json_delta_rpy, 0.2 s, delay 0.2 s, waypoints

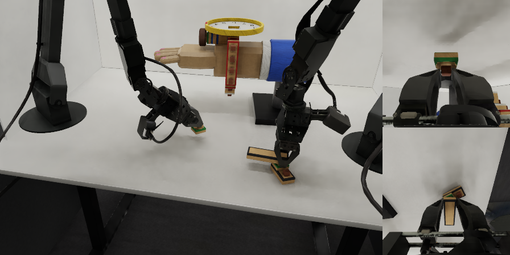R 160 -167 48, 2 0 -100, -100 9 -2, 31. L 252 59 66, 44 -56 -70, 78 62 0, 12. Camera -451 -73 476, 84 17 -52, 20 -98 0

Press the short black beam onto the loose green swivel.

{"right": {"position": {"x": -1.8, "y": -1.1, "z": -0.9}, "rotation": {"roll": -0.5, "pitch": 0.5, "yaw": -0.2}, "grip": 0.00}, "left": {"position": {"x": -45.4, "y": -37.9, "z": -20.5}, "rotation": {"roll": -0.3, "pitch": 0.2, "yaw": -9.9}, "grip": 0.00}}
